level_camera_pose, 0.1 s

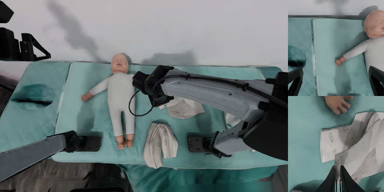R 107 492 166, 29 95 13, 90 -32 30, 8. L -351 247 230, 0 88 47, 100 0 1, 98. Camera 569, 2 93 36, 100 -2 0
R527623292529595513590468530008 L412562307500588547600500501098

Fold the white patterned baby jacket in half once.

R528630291536592513587462530000
